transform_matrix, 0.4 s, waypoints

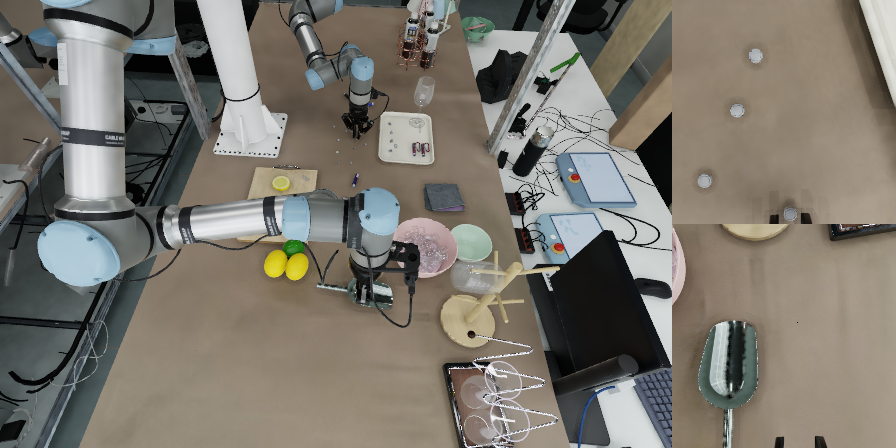R 458 -796 249, -3 -5 -100, -6 -100 5, 24. L 435 -1 23, 0 0 -100, 93 -36 0, 18. Camera 417 -1132 1011, -3 57 -82, 100 6 0
right matrix: 0.998 -0.059 -0.027 0.458 -0.060 -0.997 -0.046 -0.796 -0.024 0.048 -0.999 0.249; gripper: 0.024
left matrix: 0.360 0.933 -0.002 0.435 0.933 -0.360 0.004 -0.001 0.003 -0.003 -1.000 0.023; gripper: 0.018

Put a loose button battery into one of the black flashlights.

right matrix: 0.998 -0.059 -0.027 0.458 -0.060 -0.997 -0.046 -0.795 -0.024 0.048 -0.999 0.249
left matrix: 0.360 0.933 -0.002 0.435 0.933 -0.360 0.004 -0.001 0.003 -0.003 -1.000 0.013; gripper: 0.017
